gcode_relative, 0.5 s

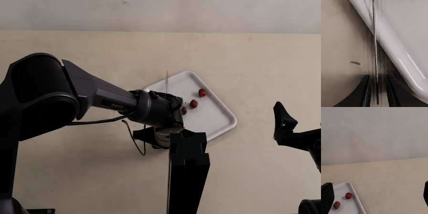R 188 -281 231, 99 11 -9, 10 -99 -12, 100. L 237 -7 15, 30 1 -95, -2 -100 -1, 18. Camera -176 -1 687, 62 1 -78, 2 -100 0

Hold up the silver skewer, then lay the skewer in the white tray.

T2 G91 G1 X1.5 Y-1.1 Z-4.8 A-0.2 B-0.2 C0.0 S16.7
